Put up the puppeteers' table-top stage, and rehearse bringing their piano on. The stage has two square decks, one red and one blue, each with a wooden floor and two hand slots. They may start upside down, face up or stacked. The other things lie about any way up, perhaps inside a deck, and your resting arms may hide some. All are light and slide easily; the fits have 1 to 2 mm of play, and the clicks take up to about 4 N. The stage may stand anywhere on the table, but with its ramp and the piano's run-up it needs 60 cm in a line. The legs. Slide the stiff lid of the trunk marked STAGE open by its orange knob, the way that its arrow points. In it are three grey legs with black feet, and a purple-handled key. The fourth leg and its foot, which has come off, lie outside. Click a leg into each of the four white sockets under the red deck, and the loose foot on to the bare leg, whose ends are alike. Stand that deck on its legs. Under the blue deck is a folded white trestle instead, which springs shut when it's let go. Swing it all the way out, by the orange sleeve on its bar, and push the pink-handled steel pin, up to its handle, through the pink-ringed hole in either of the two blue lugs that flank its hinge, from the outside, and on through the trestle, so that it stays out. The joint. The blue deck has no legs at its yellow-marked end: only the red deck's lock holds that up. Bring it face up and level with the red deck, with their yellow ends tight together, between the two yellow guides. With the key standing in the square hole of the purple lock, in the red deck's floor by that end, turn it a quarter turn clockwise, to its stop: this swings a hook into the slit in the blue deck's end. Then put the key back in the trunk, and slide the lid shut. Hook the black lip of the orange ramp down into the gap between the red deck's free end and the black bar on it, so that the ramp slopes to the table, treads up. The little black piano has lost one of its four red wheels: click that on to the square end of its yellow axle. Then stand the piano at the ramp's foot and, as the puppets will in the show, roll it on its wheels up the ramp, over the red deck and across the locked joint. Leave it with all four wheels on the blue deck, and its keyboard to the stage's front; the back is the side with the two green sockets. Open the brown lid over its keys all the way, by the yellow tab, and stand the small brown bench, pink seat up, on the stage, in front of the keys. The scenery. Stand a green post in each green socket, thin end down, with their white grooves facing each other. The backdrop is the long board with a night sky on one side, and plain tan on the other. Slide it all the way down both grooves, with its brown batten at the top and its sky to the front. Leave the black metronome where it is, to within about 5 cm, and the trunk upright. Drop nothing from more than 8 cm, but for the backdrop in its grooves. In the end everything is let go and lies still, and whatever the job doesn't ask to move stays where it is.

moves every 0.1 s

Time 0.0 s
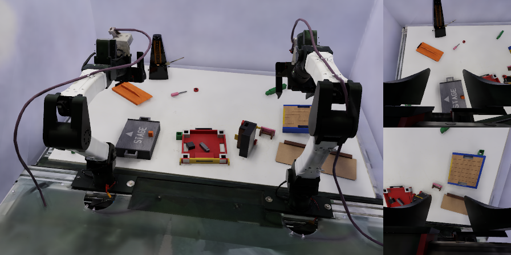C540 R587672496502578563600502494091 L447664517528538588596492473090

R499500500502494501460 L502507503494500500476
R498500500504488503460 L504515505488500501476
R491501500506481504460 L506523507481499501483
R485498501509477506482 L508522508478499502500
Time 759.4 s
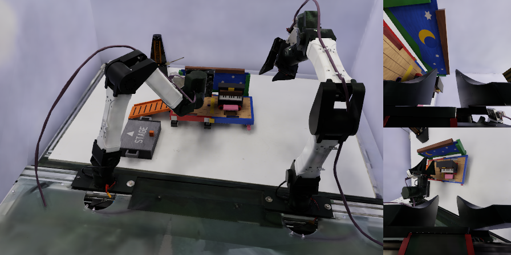C540 R564653496462566565586551499049 L516676534514508599509401506050

R541515478494509483500 L486501496492507518500
R544517477495508484500 L483507494491508520500
R546521475494507485500 L480508492490508520500
R534521479494504488500 L483506494493506516500
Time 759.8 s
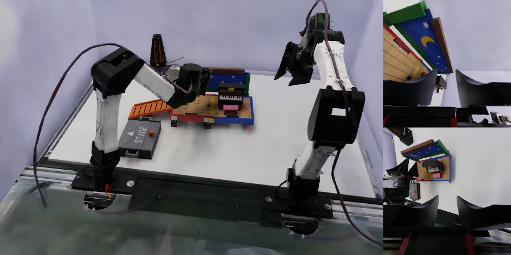C540 R575654491476570567591541490049 L513675533518516597521403512050

R532523479493503489500 L479505492493506516500
R533523478492502489500 L475507489492507517500
R540525475492504488500 L467507487491507519500
R531521479493502490500 L473502490494506515500
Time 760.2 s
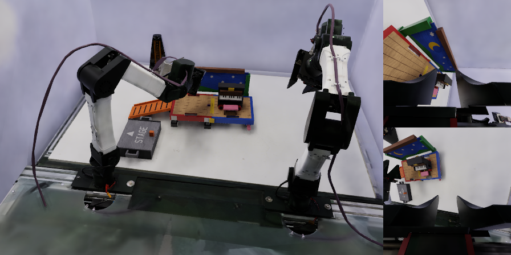C540 R586658485486574565593533484049 L506675530521524595533407516050

R530521478493502488500 L470502487494507515500
R531521477492503487500 L466507484492507517500
R538523475491505485500 L458509482491508519500
R532520478490506484500 L455503481492508518500
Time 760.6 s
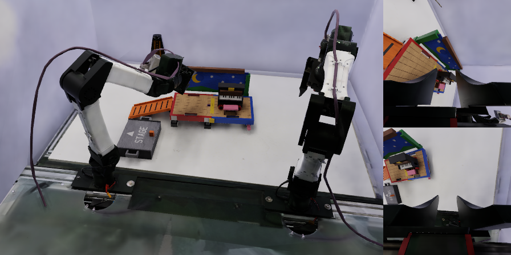C540 R595661480496577563595523478049 L497673527522531592544412519050

R524517483490506483500 L455503479492508517500
R517514487490507483500 L456508478491508518500
R511512490492505487500 L456511477490509518500
R509510493493504491500 L456511477490509518500
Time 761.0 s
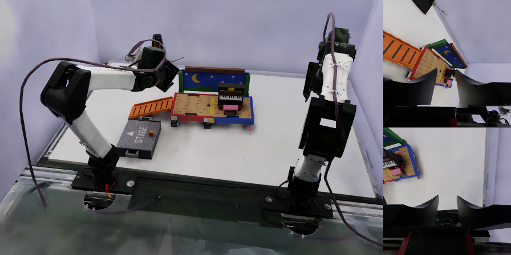C540 R600663476511580559596507472049 L481669521522538590556420520050

R508508494495503495500 L456511476490509518500
R505508496496502497500 L457511475490509517500
R503508496496501498500 L457511474489509517500
R502508497496501498500 L458510475489510517500
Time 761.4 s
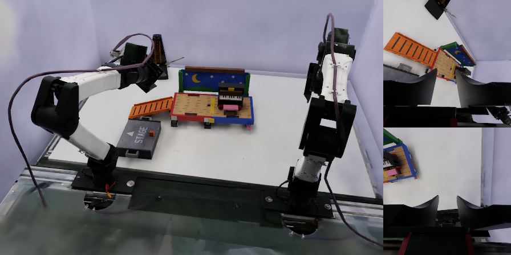C540 R601664476514581557595505471049 L467669516520547586567429523050

R502507497496501498500 L459506475490510516500
R501505498 L460501476491511516500
R500504499 L462494477493511515500
R499503499 L462491477493512515500
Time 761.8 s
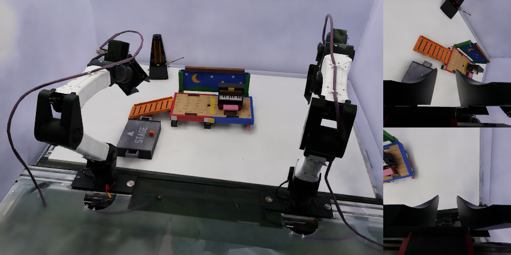C540 R602665475516581556595502470049 L453670510516557580577441526050

R499503499 L462492477492513515500
R499502500 L462493477492513515500
L463494476491514516500
L467494476491515516500
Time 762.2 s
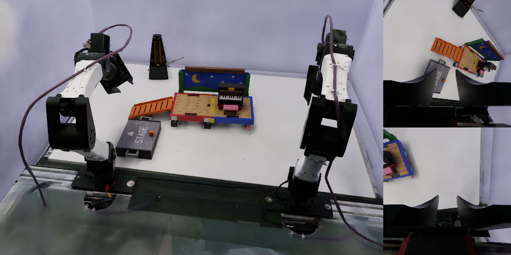C540 R602665475516582555595502470049 L439668504512565575585454526050

L472494479492515515500
L483497485493513511500
L487499487493512511500
L488499489493511511500
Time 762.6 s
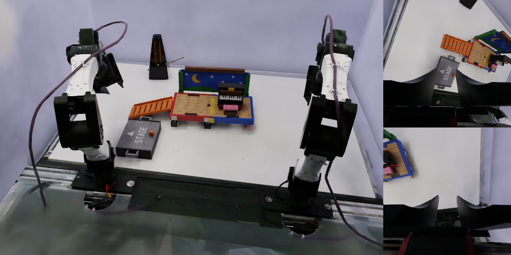C540 R602666475516582555595502470049 L432668499510572569592466521050

L486495491494509511500
L486494493495508510500
L488495494496507508500
L489496495495507509500
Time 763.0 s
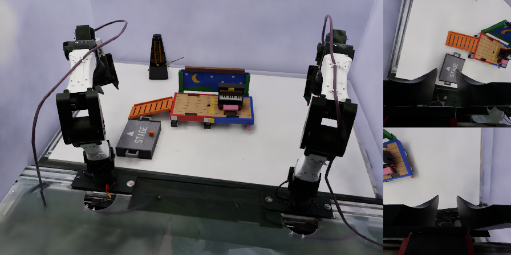C540 R602666475516582555595502470049 L428667497508576565595475517050

L489496496494507511500
L489496497494508513500
L489496497495507512500
L491497497493508515500
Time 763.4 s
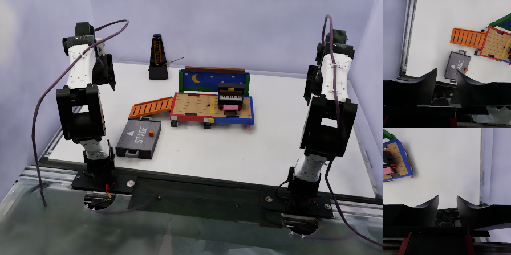C540 R602666475516582555595502470049 L426667496504580560598486513050

L493496497491509518500
L495496499493508515500
L494498499495504511500
L492498498497501506500
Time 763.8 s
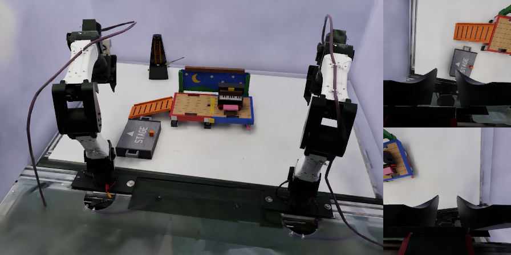C540 R602666475516582555595502470049 L426667496499583556600497506050

L494497499498500504500
L496496500499501503500
L497496501
L498496502
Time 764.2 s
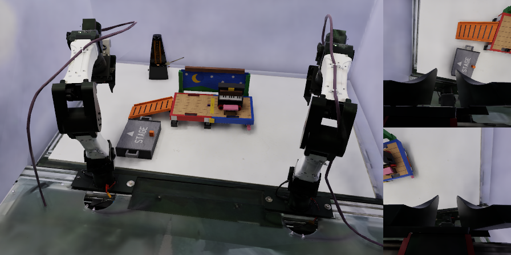C540 R602666475516582555595502470049 L424666495497584555600500506050

L499498502
hold
hold
hold
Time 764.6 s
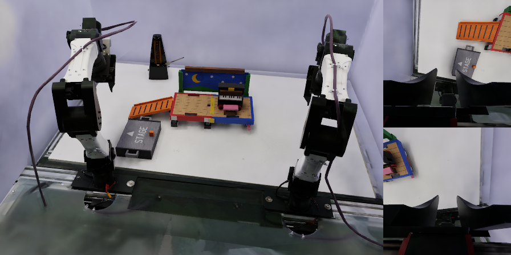C540 R602666475516582555595502470049 L424666496496584554600501505050

hold
hold
hold
hold
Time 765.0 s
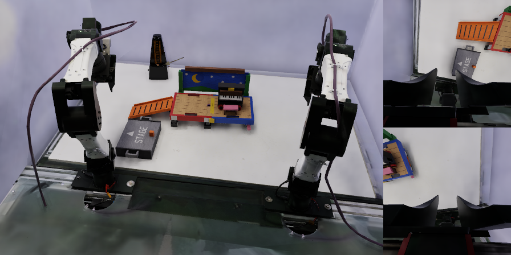C540 R602666475516582555595502470049 L424666496496584554600501505050

hold
hold
hold
hold
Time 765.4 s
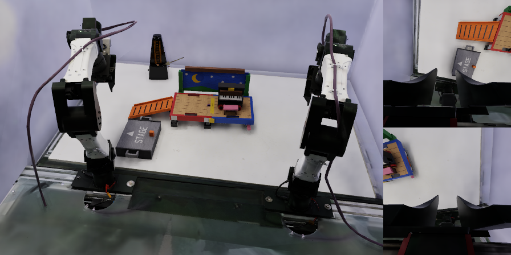C540 R602666475516582555595502470049 L424666496496584554600501505050

hold
hold
hold
hold
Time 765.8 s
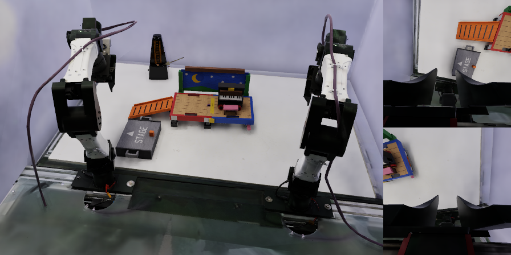C540 R602666475516582555595502470049 L424666496496584554600501505050

done
